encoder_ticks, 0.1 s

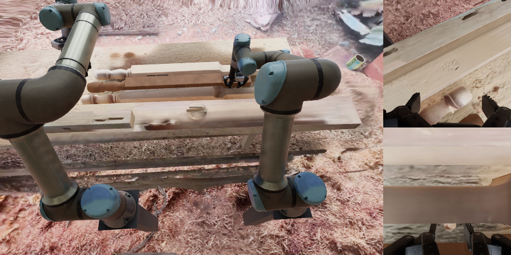R joints 92 -57 93 -120 -90 3, 615 -220 28, -11 0 -99, 1 100 0, 40. L joints 89 -64 67 -72 -78 28, 578 547 255, -36 22 -91, 52 85 0, 88. Camera -162 43 1017, 48 -1 -88, -5 -100 -2
3091,1401,3106,678,1021,2084,40,3056,1325,2814,1229,1159,2372,88

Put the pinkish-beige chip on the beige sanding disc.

3091,1408,3113,665,1021,2083,40,3056,1325,2814,1229,1159,2372,87
